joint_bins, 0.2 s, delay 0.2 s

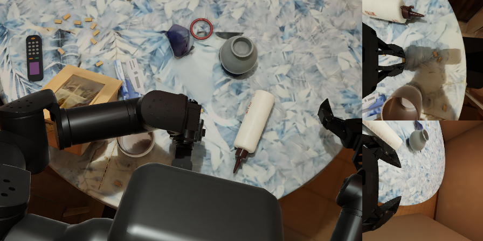R joints 7 -9 -13 -91 5 24 32, 479 -322 109, 77 23 -60, 28 -96 -1, 95. L joints -30 26 -74 -84 -64 -21 -69, 275 46 14, 0 0 -100, -13 99 0, 18. Camera 119 17 1170, 17 5 -98, 27 -96 0

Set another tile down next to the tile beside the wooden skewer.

128 128 128 128 128 128 128 255 128 130 129 124 129 128 125 0
